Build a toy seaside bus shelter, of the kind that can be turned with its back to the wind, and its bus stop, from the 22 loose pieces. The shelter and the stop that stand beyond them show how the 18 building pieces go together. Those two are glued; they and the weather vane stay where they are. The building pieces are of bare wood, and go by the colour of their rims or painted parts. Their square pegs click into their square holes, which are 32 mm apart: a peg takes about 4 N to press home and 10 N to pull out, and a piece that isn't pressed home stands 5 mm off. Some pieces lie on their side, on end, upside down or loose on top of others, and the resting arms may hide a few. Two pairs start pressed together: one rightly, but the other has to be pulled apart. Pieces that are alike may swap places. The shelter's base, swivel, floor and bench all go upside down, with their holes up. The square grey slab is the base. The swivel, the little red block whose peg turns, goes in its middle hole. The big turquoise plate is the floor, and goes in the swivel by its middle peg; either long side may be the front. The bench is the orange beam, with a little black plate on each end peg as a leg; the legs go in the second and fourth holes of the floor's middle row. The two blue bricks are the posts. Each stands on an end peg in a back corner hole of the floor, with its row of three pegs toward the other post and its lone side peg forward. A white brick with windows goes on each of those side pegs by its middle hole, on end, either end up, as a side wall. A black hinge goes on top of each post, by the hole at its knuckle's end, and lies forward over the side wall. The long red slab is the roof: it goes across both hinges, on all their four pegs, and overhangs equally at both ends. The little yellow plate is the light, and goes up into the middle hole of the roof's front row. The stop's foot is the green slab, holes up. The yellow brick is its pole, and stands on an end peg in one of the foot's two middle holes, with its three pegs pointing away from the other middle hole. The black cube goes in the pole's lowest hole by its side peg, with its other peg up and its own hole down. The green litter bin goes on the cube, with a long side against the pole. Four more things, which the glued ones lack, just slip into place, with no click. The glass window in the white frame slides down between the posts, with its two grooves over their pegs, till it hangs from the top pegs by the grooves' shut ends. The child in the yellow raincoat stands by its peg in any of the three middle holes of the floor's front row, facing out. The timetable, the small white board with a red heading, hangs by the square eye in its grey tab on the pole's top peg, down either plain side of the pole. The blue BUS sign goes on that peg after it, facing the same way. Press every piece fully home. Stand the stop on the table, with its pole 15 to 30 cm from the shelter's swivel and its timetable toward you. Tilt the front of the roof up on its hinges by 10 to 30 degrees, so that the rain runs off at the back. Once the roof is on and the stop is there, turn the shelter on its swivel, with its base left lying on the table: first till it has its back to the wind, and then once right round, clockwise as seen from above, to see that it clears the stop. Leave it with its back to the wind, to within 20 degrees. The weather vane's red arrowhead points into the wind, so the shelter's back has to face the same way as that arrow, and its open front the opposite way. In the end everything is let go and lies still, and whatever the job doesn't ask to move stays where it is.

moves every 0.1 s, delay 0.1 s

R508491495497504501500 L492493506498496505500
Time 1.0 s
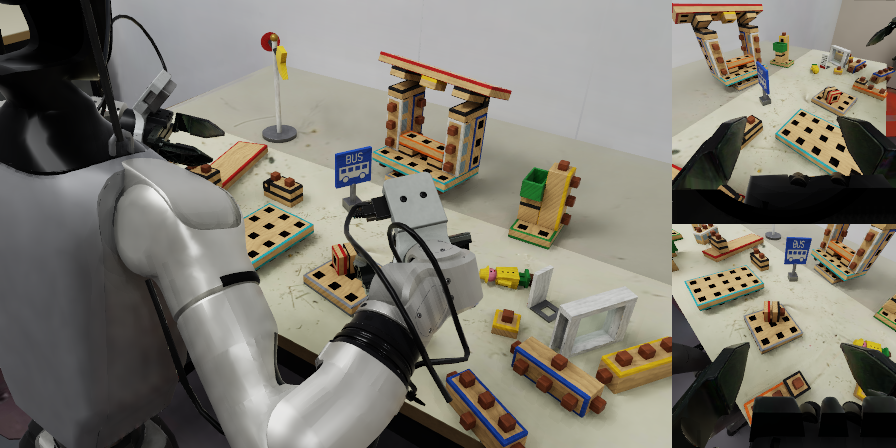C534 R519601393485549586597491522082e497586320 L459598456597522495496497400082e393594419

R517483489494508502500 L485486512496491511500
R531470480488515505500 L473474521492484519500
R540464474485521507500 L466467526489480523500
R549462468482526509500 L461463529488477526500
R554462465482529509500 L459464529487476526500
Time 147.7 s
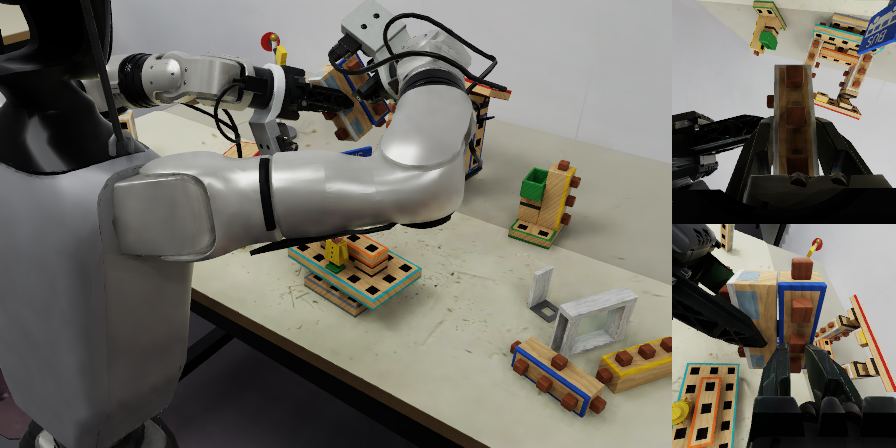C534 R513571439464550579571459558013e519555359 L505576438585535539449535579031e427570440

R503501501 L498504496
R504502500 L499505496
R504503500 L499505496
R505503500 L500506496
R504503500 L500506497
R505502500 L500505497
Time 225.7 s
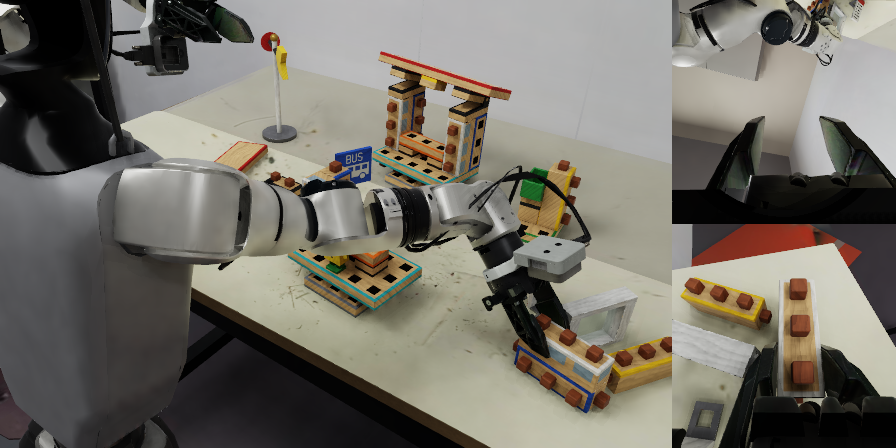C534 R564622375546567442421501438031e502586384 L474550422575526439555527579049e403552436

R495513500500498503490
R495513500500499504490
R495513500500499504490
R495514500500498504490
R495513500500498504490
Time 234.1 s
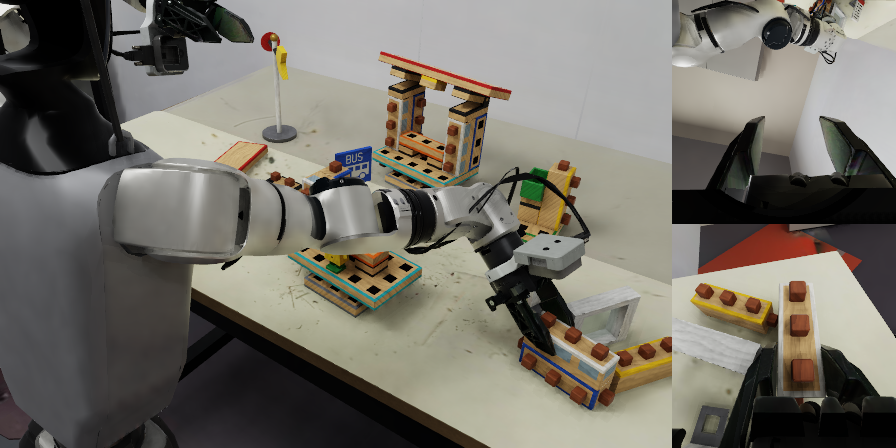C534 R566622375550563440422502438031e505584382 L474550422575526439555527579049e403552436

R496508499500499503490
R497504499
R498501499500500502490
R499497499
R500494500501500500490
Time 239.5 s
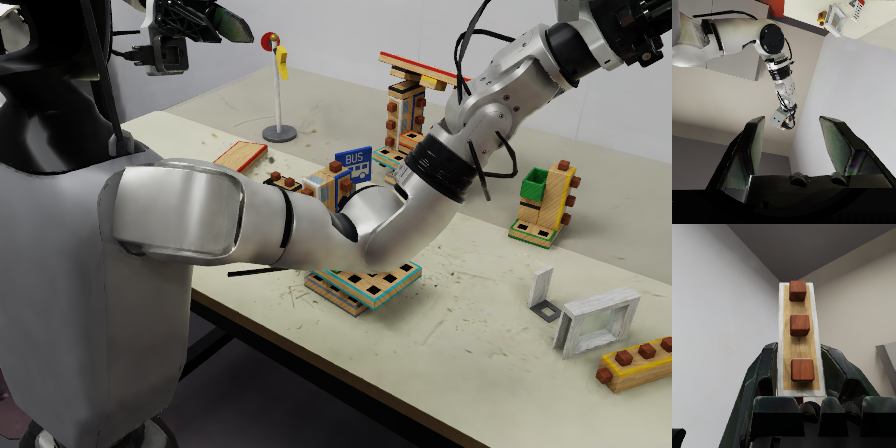C534 R572514369568430476485519403031e514579371 L474550422575526439555527579049e403552436

R453462542470494476490
R452470544468495477490
R452482549467496478490e507496478
R452490549467497479490
R454503551466497480490
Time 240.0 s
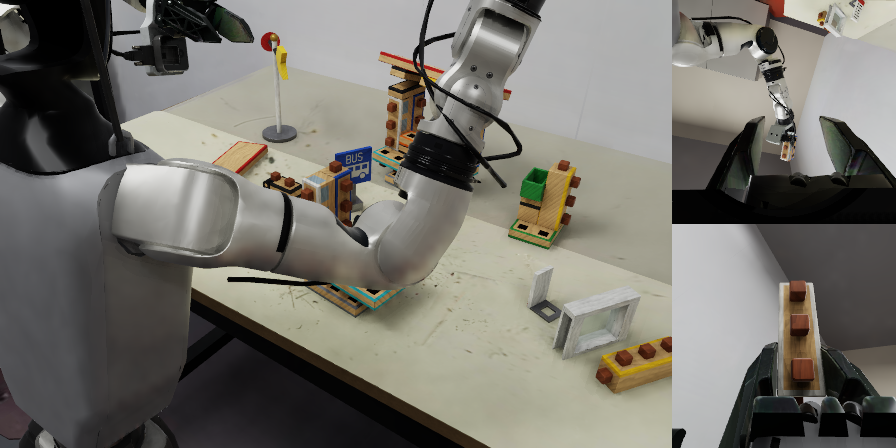C534 R553499389540410519494477403031e516578364 L474550422575526439555527579049e403552436

R455512550465497481490
R458523548464499482490
R461531545464500483490
R467541540465502483490
R471546536465503483490
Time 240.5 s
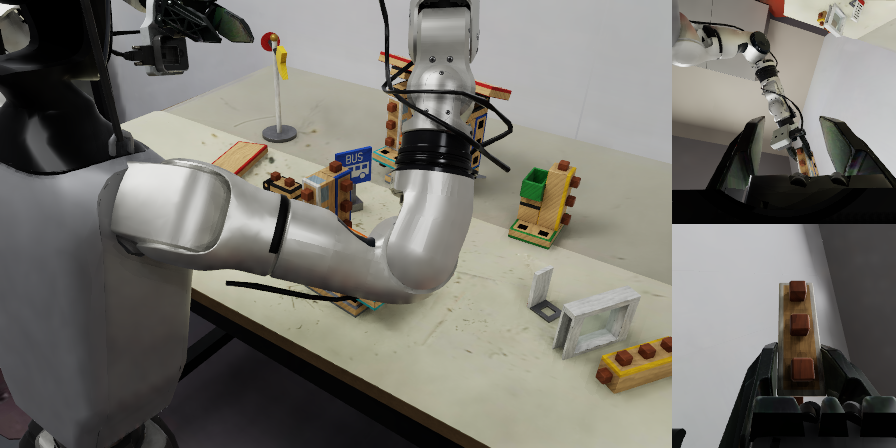C534 R529509417509433574482426435031e518574356 L474550422575526439555527579049e403552436

R477553529465504483490
R480557524465504484490
R486562516465505484490
R490563510465506484490
R497565502466507483490
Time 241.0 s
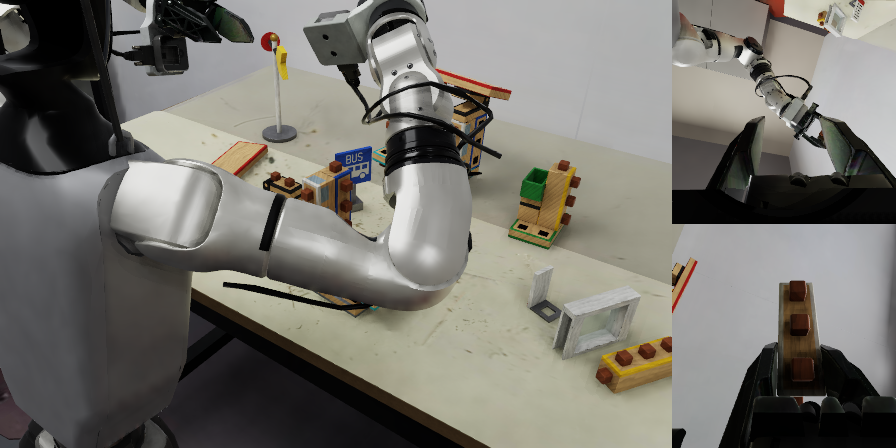C534 R517535431500481598460410483031e519571350 L474550422575526439555527579049e403552436

R500565496466507483490
R505565488466508482490
R507563482466508481490
R512560473467508480490
R514558467466507480490
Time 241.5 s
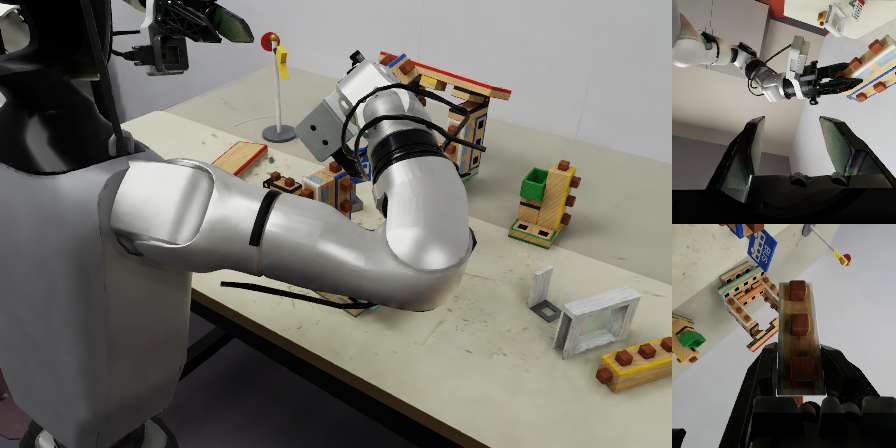C534 R515573428512544589436435541031e518566345 L474550422575526439555527579049e403552436

R517552461467507480490
R518548458468507480490
R518537461473506481490
R516531465477505483490
R512522477486504488490
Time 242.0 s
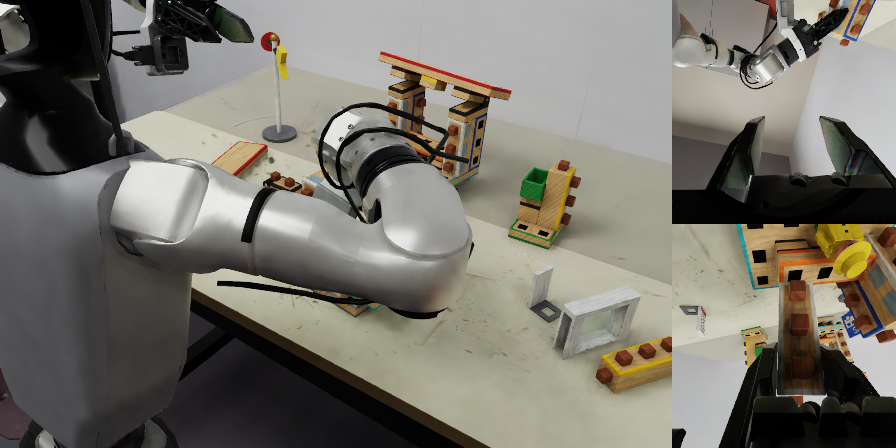C534 R519598410534577554427486567031e518564342 L474550422575526439555527579049e403552436

R510517487493503492490
R507514491495503496490
R505512491494503499490
R503512490494503501490
R503512489494503502490
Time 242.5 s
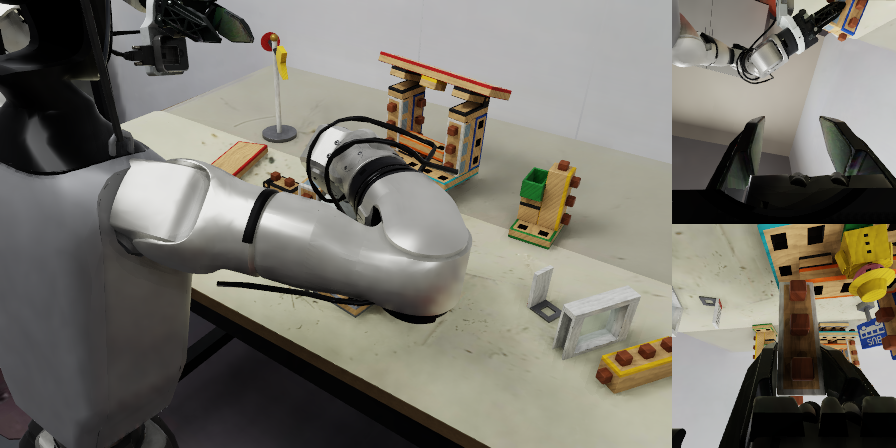C534 R521600408543574552426496568031e518565342 L474550422575526439555527579049e403552436

R503512489494502502490
R503512489494502502490
R503512489494502502490
R502512489494502502490
R502512489493502502490
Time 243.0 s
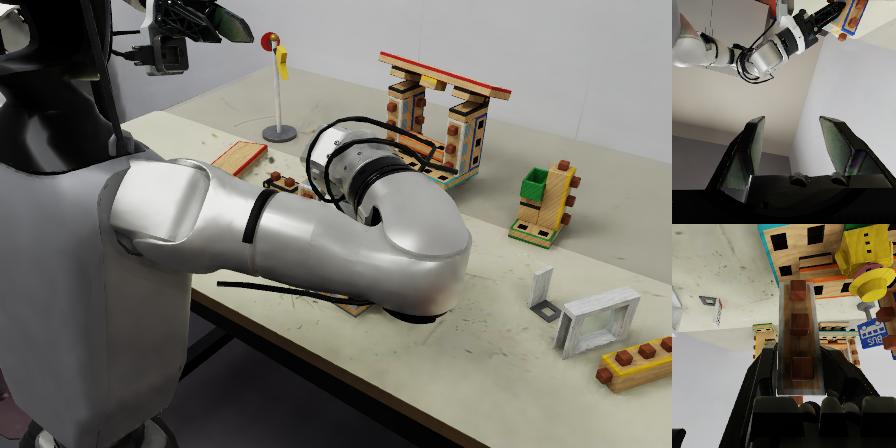C534 R521600408544574552426496568031e518565342 L474550422575526439555527579049e403552436

R503512489493502502490
R503512489493502502490
R503512489494502502490
R503512489494503502490
R505505489494499503490
R507499489494496503490
R513503489494488504490
R518506492497483503490
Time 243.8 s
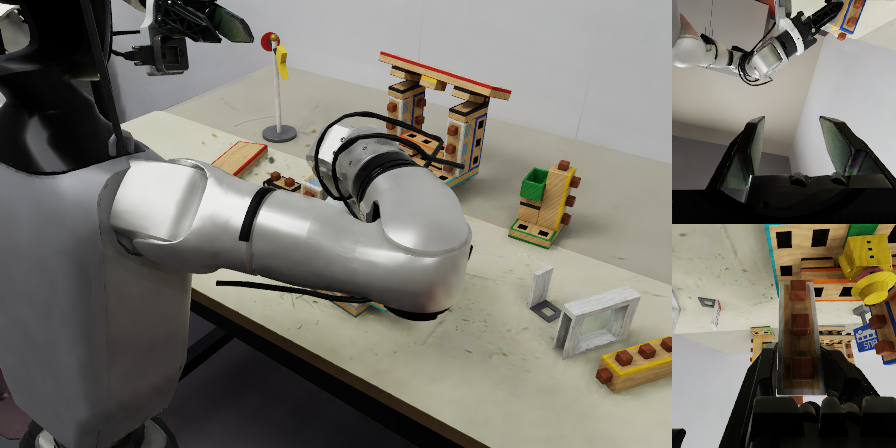C534 R521600407538576552423496563031e517563341 L474550422575526439555527579049e403552436

R514515495498487502490
R508523495497494499490
R503521494496499499490
R500520489493500501490
R499520485490500503490
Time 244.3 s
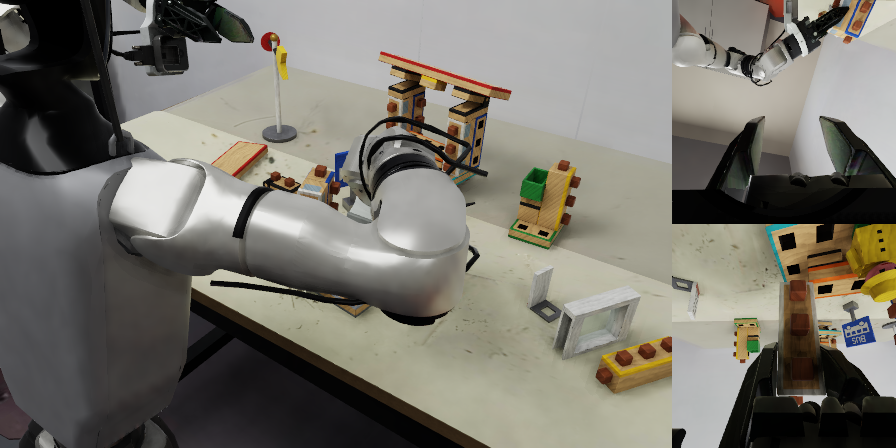C534 R525600410532572562414493551031e517562339 L474550422575526439555527579049e403552436

R499520484490501503490
R498520484490500503490
R498520484490500503490
R498520484490501503490
R498520484490501503490
R498520484490500503490
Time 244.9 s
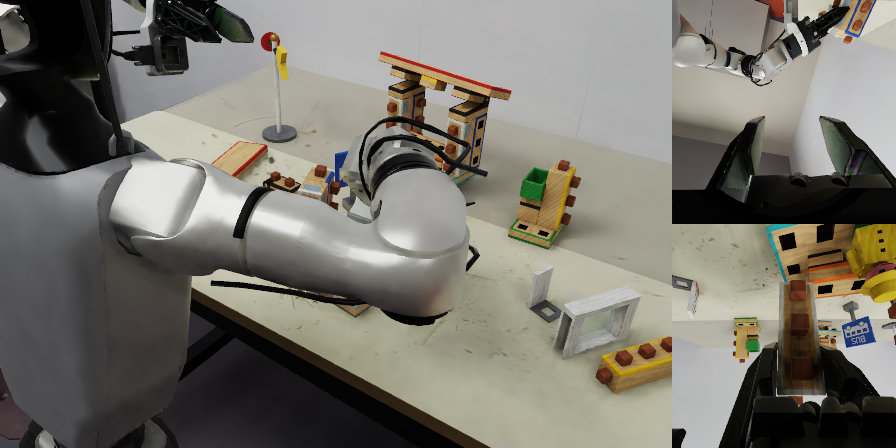C534 R525600410532572562414494551031e517562339 L474550422575526439555527579049e403552436

R498520484490500504490
R498520484491500504490
R498520484491500504490
R498520484490500503490
R500500500500500500490
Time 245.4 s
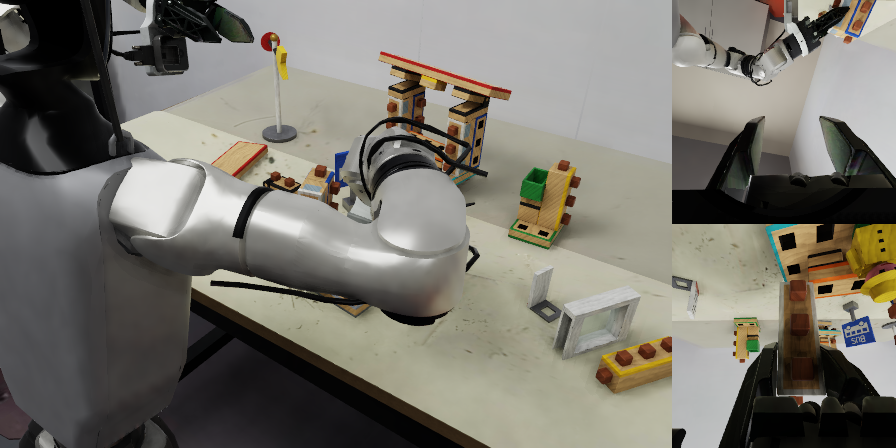C534 R525600410532571562414493551031e517562339 L474550422575526439555527579049e403552436

hold
R501501499
R501503497
R501504496
R501504496 L496490503
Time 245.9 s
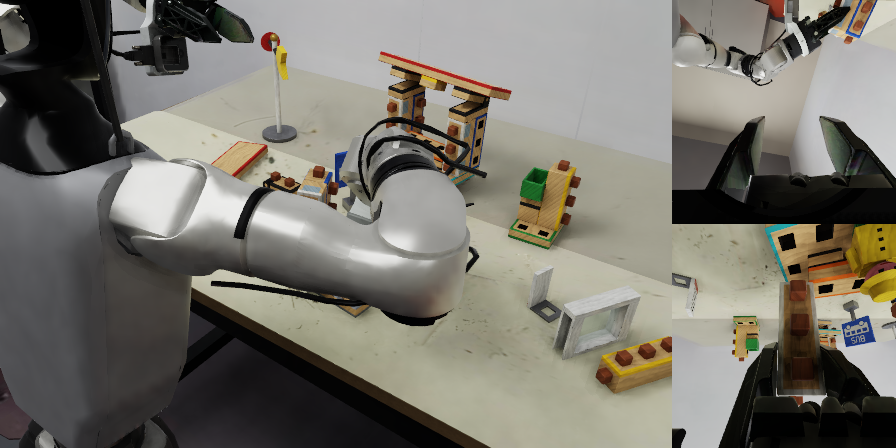C534 R525600411532571563414494551031e517562339 L474550422575526439555527579049e403552435

R501504496 L493481505
R501504496 L491476508
R501504496 L491477509
R501504496 L495486507
R501504496 L498496504
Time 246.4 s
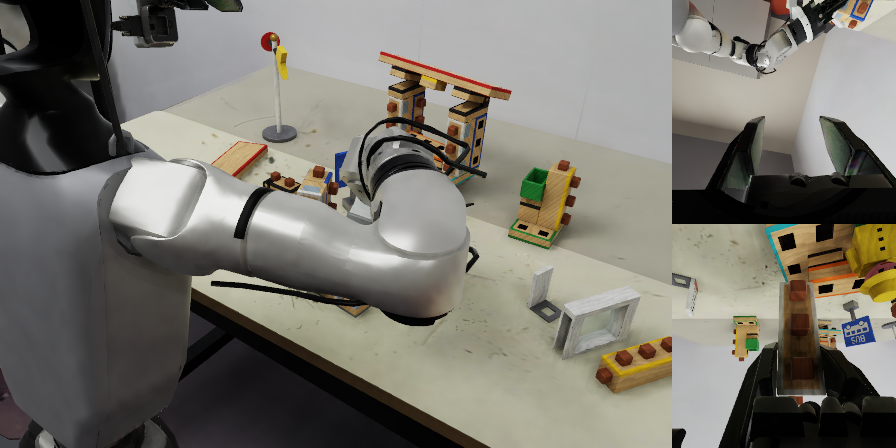C534 R525600411532571563414494551031e517562339 L471541424575526439556526579049e404549435

R501504496 L500502502
R501504496
R501504496
R501504496
R501504496
R501504496
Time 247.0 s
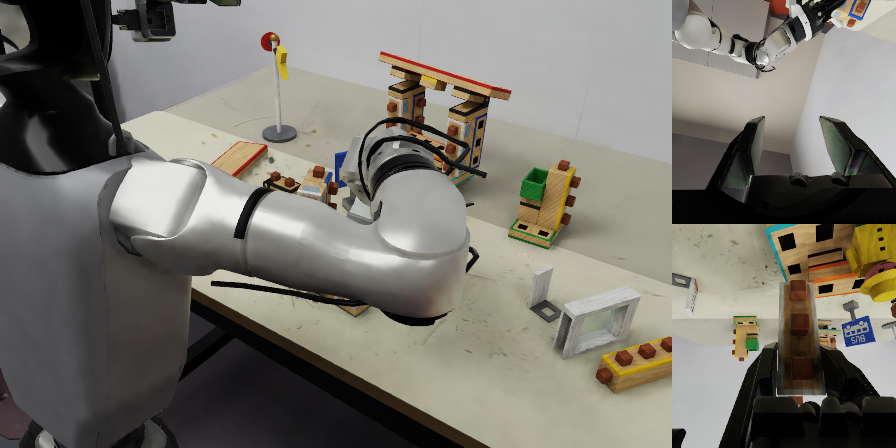C534 R525600411532571563414494551031e517562339 L471540424575526439555526579049e404548435

R501504496
R501504496
R501504496
R501504496
R501504496
R500494494
R499484492
R498476490
R501468494
R502469502505502500490
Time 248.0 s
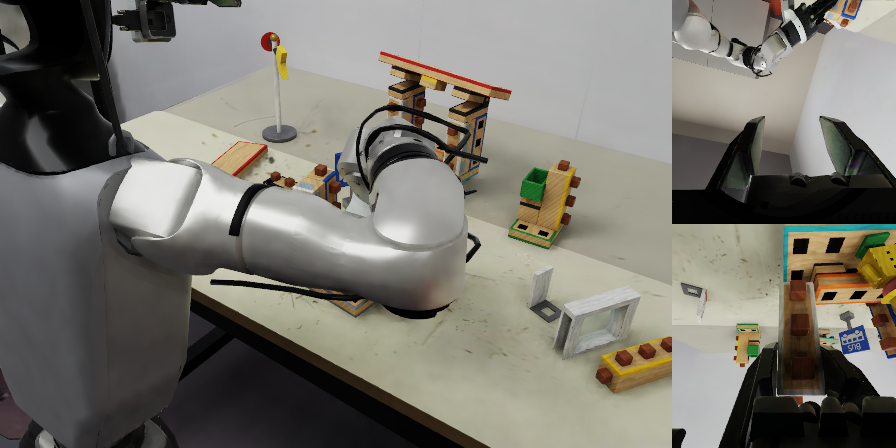C534 R523598407530576558413496550031e516559338 L471541424575526439555527579049e405548435

R503480504505502500490
R504487504505502499490
R505486504505502499490
R506486504505502499490
R507486504505502499490
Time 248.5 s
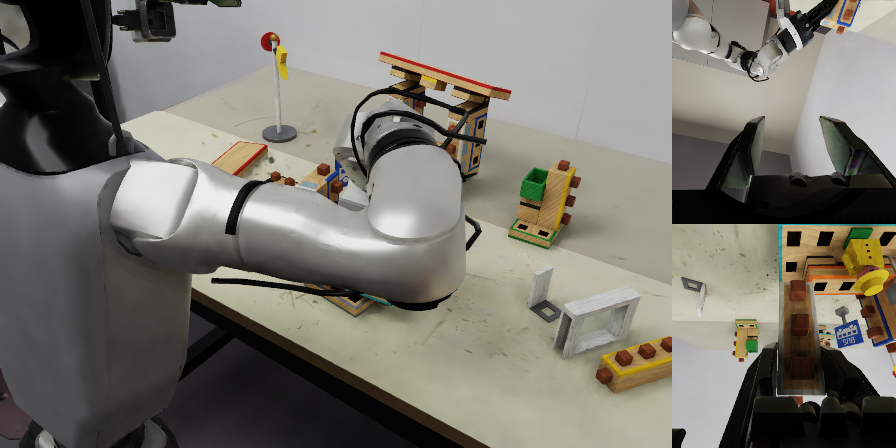C534 R522595406529575559413495549031e515557337 L471541424575526439555527579049e405548435

R505490503503502499490
R502494502
R501497501
R500498501
hold
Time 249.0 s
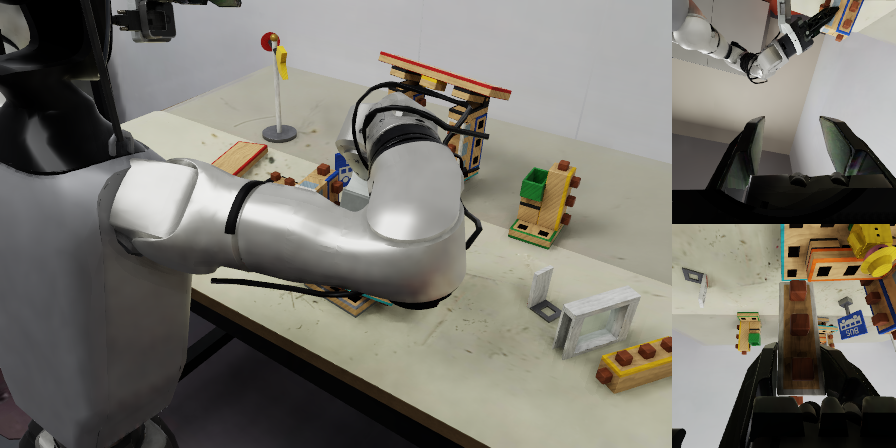C534 R524592407531573561414495551031e515557337 L471541424575526439555527579049e405548435

hold
hold
R501506502497499500490
R501512503494499500490
R502517503493499499490
R503520500492499499490
